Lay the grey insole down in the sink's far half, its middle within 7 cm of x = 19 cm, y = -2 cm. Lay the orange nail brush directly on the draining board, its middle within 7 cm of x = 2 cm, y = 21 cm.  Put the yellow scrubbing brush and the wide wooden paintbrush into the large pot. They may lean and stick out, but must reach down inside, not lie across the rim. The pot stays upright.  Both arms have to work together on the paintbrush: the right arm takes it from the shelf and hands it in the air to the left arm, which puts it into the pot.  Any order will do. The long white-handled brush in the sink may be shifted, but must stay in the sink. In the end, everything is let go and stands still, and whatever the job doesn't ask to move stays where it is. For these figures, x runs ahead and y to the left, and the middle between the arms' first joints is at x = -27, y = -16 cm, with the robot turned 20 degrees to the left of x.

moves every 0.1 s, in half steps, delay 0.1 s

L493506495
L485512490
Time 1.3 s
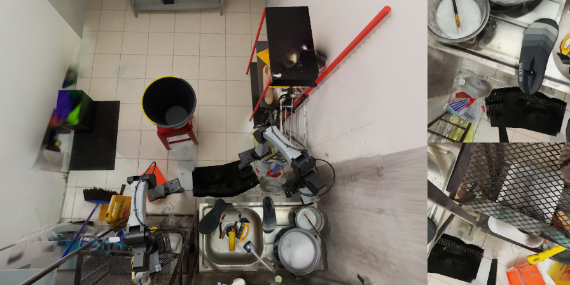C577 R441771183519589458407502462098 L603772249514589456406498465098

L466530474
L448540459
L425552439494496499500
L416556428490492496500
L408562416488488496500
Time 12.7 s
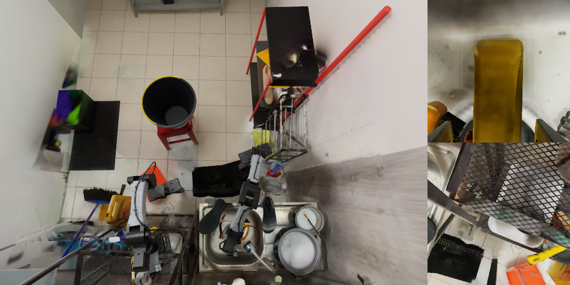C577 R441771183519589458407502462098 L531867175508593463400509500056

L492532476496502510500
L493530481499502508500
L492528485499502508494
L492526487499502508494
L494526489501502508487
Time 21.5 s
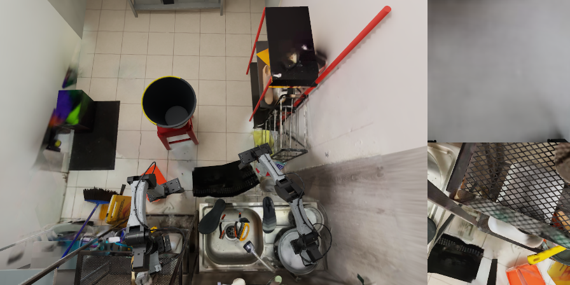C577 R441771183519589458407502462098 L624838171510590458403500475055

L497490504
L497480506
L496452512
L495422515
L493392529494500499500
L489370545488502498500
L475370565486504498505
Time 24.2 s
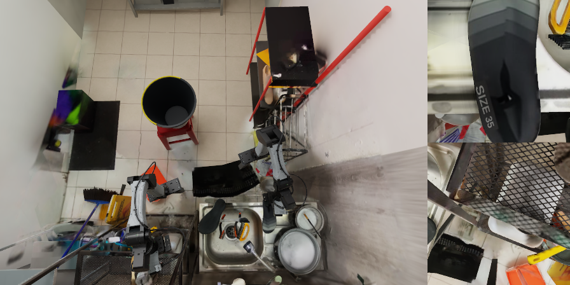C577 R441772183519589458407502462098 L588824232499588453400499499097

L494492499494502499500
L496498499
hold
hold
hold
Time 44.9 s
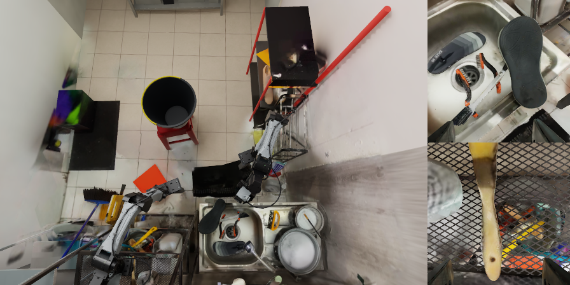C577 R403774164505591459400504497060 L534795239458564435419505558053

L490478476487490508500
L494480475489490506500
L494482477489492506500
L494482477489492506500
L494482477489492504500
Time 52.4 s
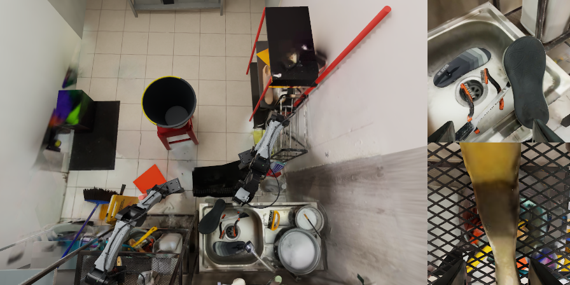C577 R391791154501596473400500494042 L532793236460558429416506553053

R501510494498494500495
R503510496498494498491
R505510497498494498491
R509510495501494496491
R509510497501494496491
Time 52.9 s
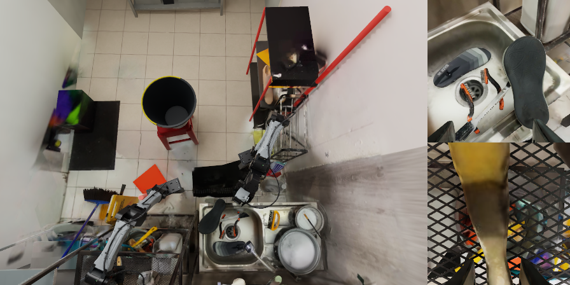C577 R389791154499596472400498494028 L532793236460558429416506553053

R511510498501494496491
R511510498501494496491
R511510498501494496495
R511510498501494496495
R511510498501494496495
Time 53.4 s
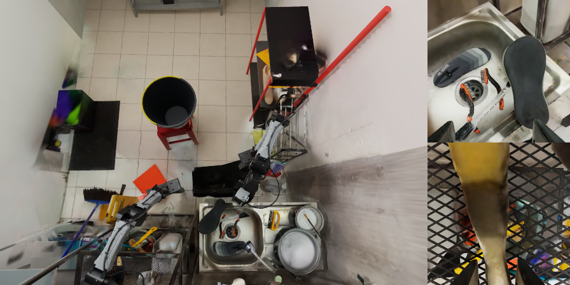C577 R389791153499596472400498494026 L532793236460558429416506553053

R511510498501494496506
R511510498501494496500
R511510498501494496500
R511510498501494496500
R511510498501494496500
R511510498501494496500
R511502498501494496500
R511496498501494496500
R510486500499494496500
R511474498493494495500
R515450510485494493500
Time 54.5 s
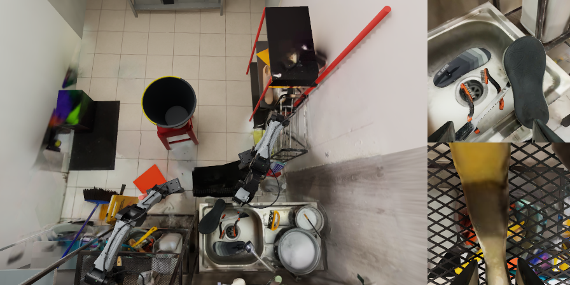C577 R389791153500596472400498494026 L532793236460558429416506553053

R520428524479496493500
R538414555473498490500
R551400585469502489500
R577398616471508491500
R596402623473514494500
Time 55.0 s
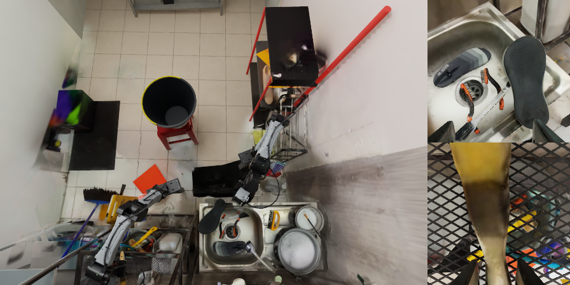C577 R395786165506595470400505497026 L532793236460558429416506553052

R616430624483518493500
R629456618493522491500
R634478609502526490500
R629490602505532493500
R621498590505536495500
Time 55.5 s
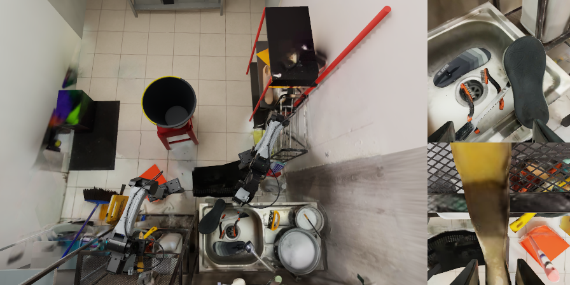C577 R422782187509596472401511504026 L532793236460558429416506553052

R613502581505538497500
R602504571502542498500
R597508564500544498500
R596510558500546498500
R597510554499548496500
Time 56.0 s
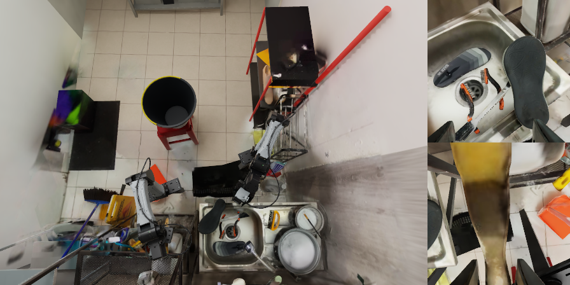C577 R449788201506598482402509516026 L532793236460558429416506553052

R609512540499548494500
R621524528503550494500
R636528510503548494500
R651522496498548489500
R664508488493546483500
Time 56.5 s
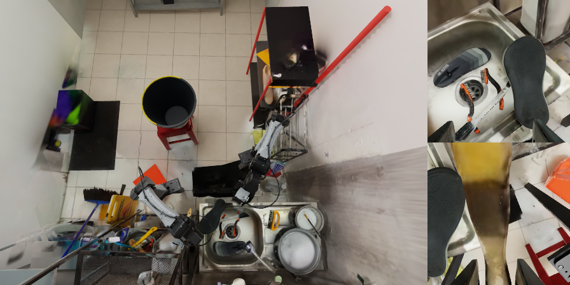C577 R474799210497600493407500536026 L532793236460558429416506553052

R670502491493544479500
R668502503495540479500
R666504513499538480500
R645500519501534480500
R622494520503530480500
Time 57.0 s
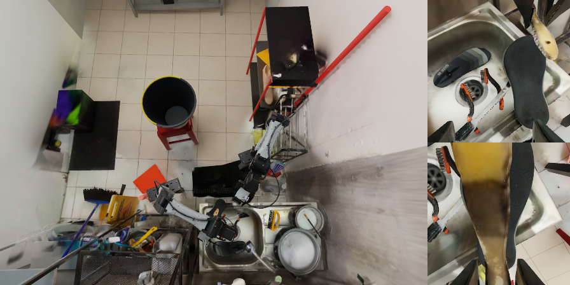C577 R506808211498600494416501554026 L532793236460558429416506553052

R585484514503524482500
R561476510503516484500
R533470509500510488500
R517468509500506490500
R509468509499502492500
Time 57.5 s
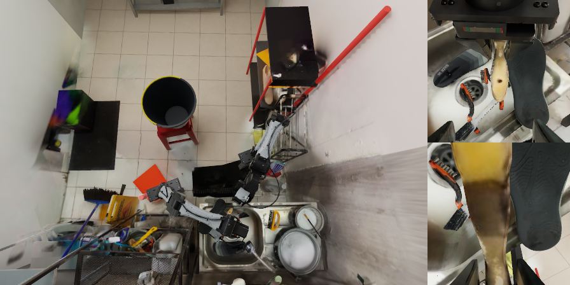C577 R517810212501600495422504563026 L532793236460558429416506553052

R507468507499500492500
R507468507499498492500
R507468507499498492500
R505472507499498494500
R499478506
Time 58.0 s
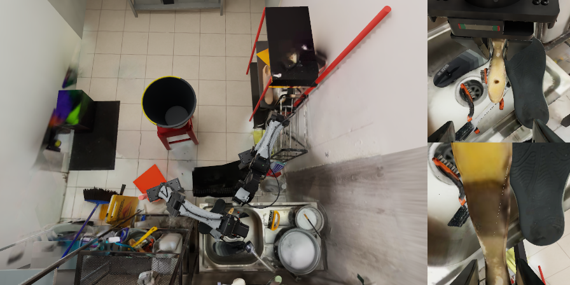C577 R519808213504600495423506563026 L532793236460558429416506553052

R497484504
R496488501
R498490500
R498492500
R500492500
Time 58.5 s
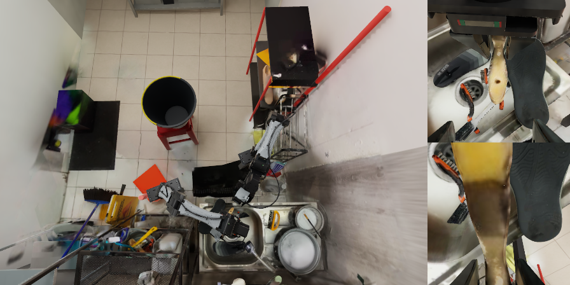C577 R518807213503600496423505563026 L532793236460558429416506553052

R500492500
R500492500
R500492500
R500494500
hold
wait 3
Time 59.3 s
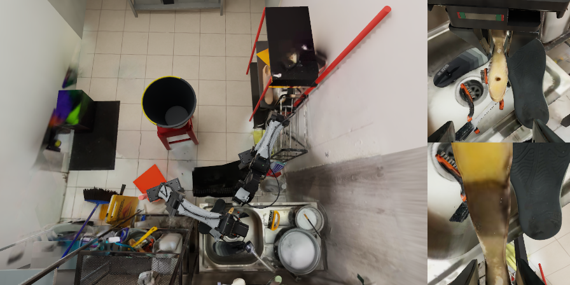C577 R518806213505600495423507563026 L532793236460558429416506553052

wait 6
L495506493498502498500
L490512486
L481528469495506493500
L469544452493508491500
L463556443496508489500
L460550445493506493500
L468530450490504496500
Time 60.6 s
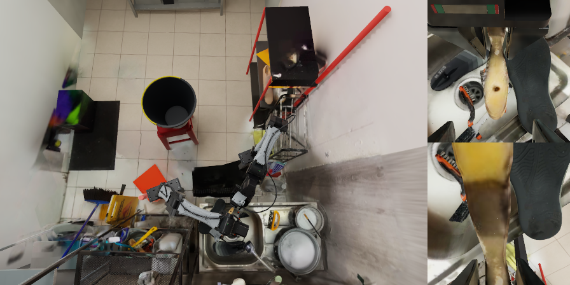C577 R518806213505600495423507563026 L528800230460561431418510557052

L474520459492502501500
L479514466494500501500
L482514473
L485512481
L488508488
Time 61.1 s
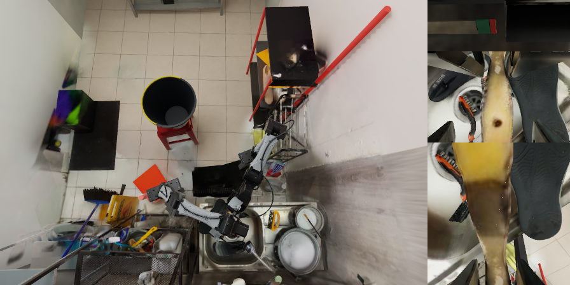C577 R518806213504600495423507563026 L526803224460559430418512557052

L489506490498502500495
L491506492498500500495
L491508492498500500491
L493510493500500500491
L495510495500500498491
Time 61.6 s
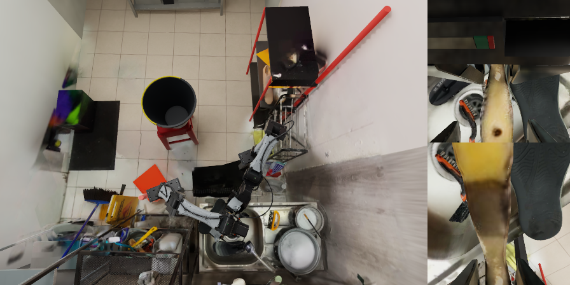C577 R518806213505600495423507563026 L525803223459557429419512557041

L496508497500500498491
L498504500500500500491
L500502500500500500491
L502504500502500500491
L502506502502500500491
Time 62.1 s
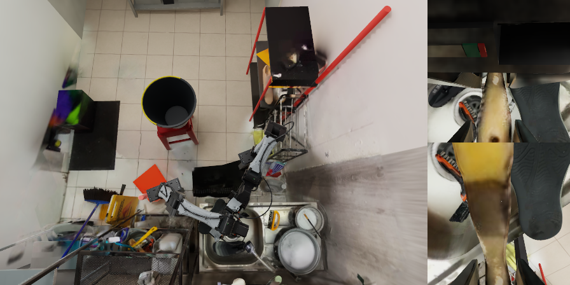C577 R518806213505600495423507563026 L524803223459557429419513557025

L502506502502500500491
L502504502502500500491
L502504502502500498491
L502504502502500498495
L502504502502500498495
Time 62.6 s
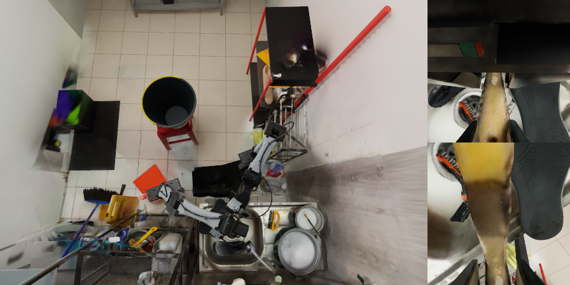C577 R518806213505600495423507563026 L524803223459557429419513557020

L502504502502500498495
L502504502502500498506
R498500500500500500524 L502504502
R498500500500500500524 L502504502
R498500500500500500514
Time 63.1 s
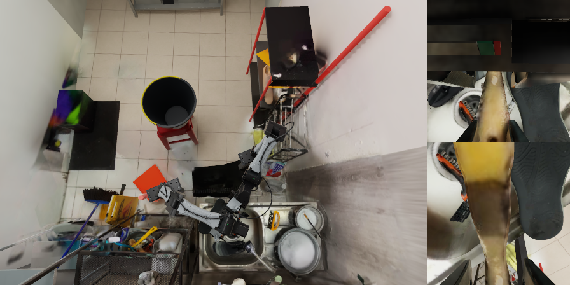C577 R518806213505600495423507563048 L524804223460558429419513557020

hold
R498486500
R498472502
R481444503499500494500 L512496502
R467420505496500487500 L524496504
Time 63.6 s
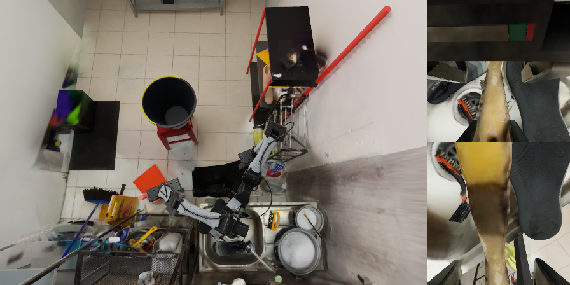C577 R518805213505600495423507563049 L524804223460559430419513557020

R424414508499500482500 L556496507500498502500
R389410508500500478500 L585494512499496504500
R371424508502500478500 L616484498501486506500
R385438500502500476500 L626476484503480507500
R423466500503496480500 L634476461509472508500
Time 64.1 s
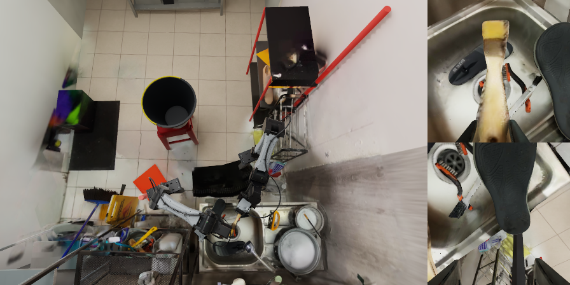C577 R497790215515599494425515565049 L545806222470561427412512546020

R454484499503494484500 L637470445513468510500
R486494498502494488500 L635460429511464510500
R500496498502494490500 L636462425511462510500
R509492495500496490500 L636472425513460510500
R509490493500498490500 L640480423515458510500
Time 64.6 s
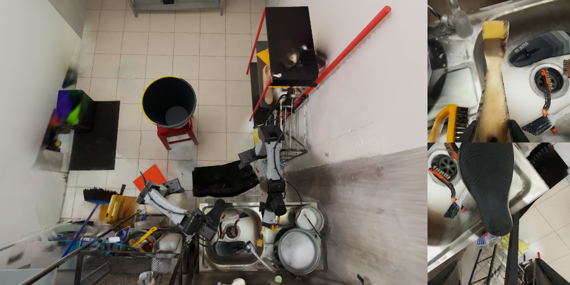C577 R490789216518598496425516564049 L576804208491568427402507519020

R507490493497498491500 L637494417514452512500
R507490493497498491500 L636506413516446511500
R507490495497498493500 L620528410515446510500
R505492497499500494500 L607542412515446508500
R502496498 L582558432511456508500
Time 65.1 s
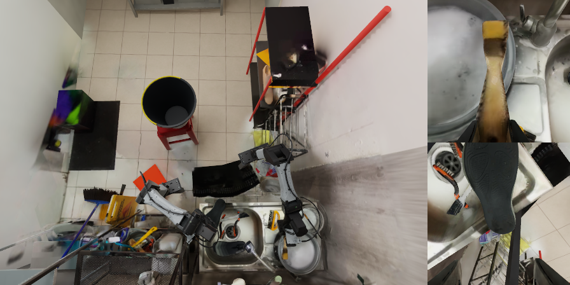C577 R491789215520598496424518563049 L601809190508576435400502490020

R502496498 L563564449507464505500
L543564471501474504500
L533554471496482501500
L527534472488488500500
L524530480488490500500
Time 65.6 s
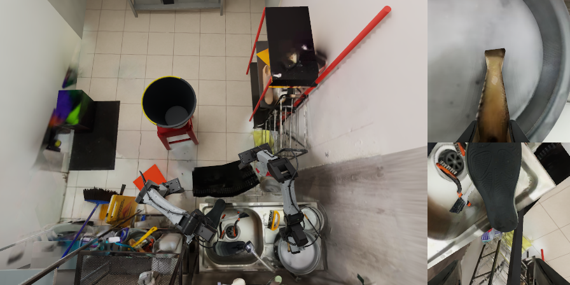C577 R491788215522598496425519563049 L606823184514580442402501479020

L518522489492492501500
L518512489494492501500
L516504490494492501523
L516502490494492501523
L513504492493494503514
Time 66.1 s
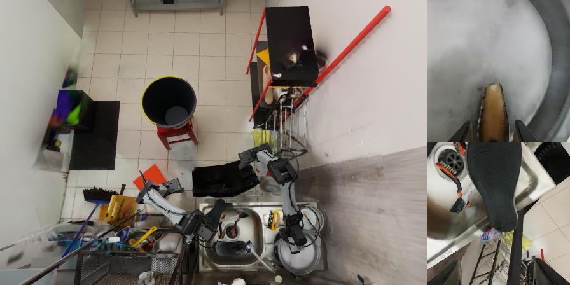C577 R491788215522598496425519563049 L607825183515579440403502478042

L513506494495494503500
L511508498498494502500
L508510501
L502508502
L500504500
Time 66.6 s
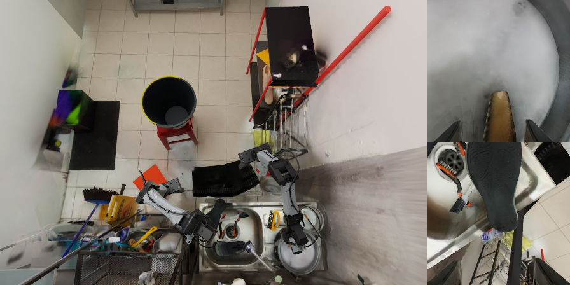C577 R491788215522598496425519563049 L609826182516578439403500475042

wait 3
L499486504
L499474508
L494444523
L490412539
L480382572500502500509
L472356599496502499509
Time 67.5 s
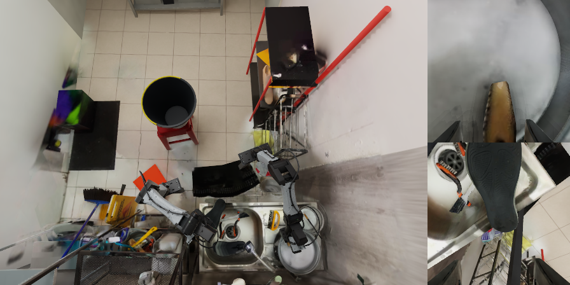C577 R491788215522598496425519563049 L608823186515580442403500475046

L467366616494502499512
L464400624498502500507
L470446600504502501507
L475472579508502501500
L484484548506502501500
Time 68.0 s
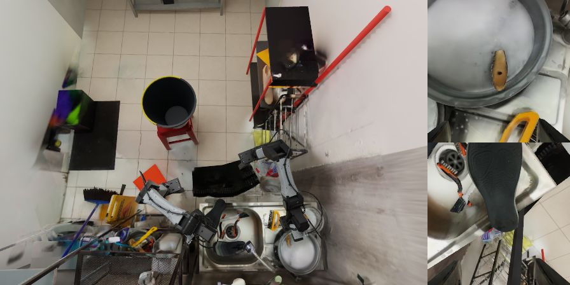C577 R491788215522597495425520563049 L603805203517577438404500474060

L488484535
L490478525
L493474521
L493472521
L493472521
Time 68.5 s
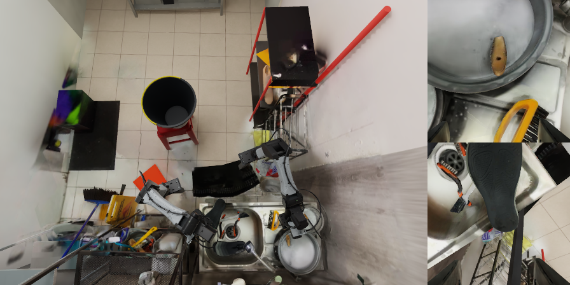C577 R491788215522597495425520563049 L603806205516579440404500474060

L493476517
L496484512
L497498506
L498506502
L498506500
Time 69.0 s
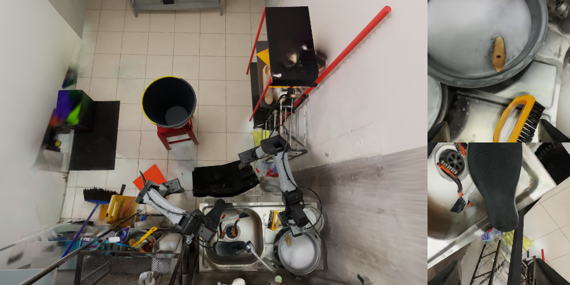C577 R491788215522597495425520563049 L602802207517578439404500474060

L498504498
L500504498
L501504496
L499502496
L499502496
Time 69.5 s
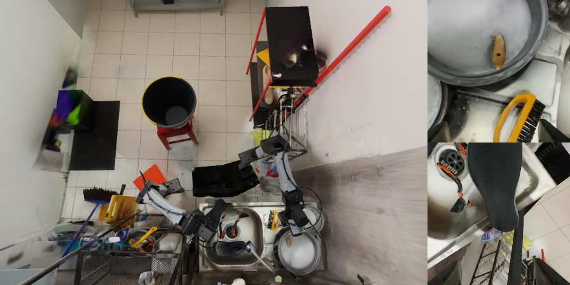C577 R491788215522598496425520563049 L602803207517578440403501474060

L500502498
L501502496
hold
hold
hold
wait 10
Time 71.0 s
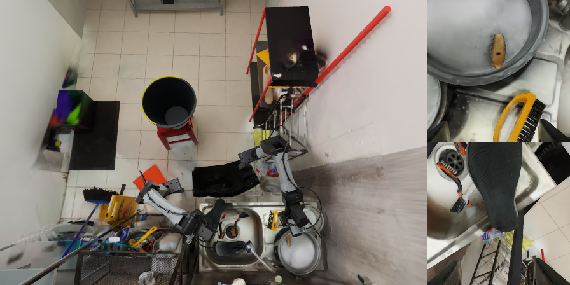C577 R491788215522598496425520563049 L602803207516578440403501474060

done
